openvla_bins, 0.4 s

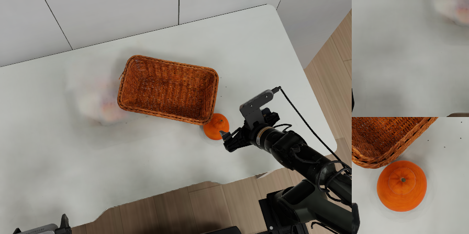R 176 20 901, -31 -23 92, 85 -50 16, 100. L -302 249 720, -20 -52 83, 96 -27 6, 100. Camera 1013, 0 -33 -95

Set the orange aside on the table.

121 136 144 119 130 121 255 128 128 128 128 128 128 255
